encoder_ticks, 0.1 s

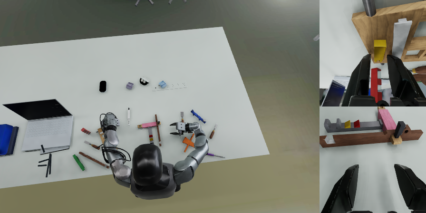R joints -58 -51 92 54 76 -50 69, 274 -132 36, 9 89 -46, 100 -9 3, 49. L joints -85 41 -113 67 -12 18 -67, 322 341 21, -12 49 -86, -98 -20 2, 22. Camera 24 -35 1083, 38 -3 -93, -7 -100 0
1388,1468,3100,2663,2912,1480,2835,49,1081,2515,758,2810,1906,2250,1288,22

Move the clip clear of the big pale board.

1388,1468,3100,2663,2912,1480,2835,50,1094,2495,764,2883,1903,2211,1289,22
